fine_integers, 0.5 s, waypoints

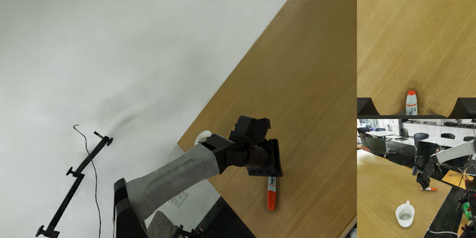R 508 -124 21, 35 12 -93, 26 -96 -3, 40. Camera 372 -399 547, 28 84 -46, 46 -54 -71
50846,-12381,2081,-29846,-3945,-5713,3970

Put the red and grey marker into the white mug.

51671,-11760,1535,-29968,-3885,-5826,4028
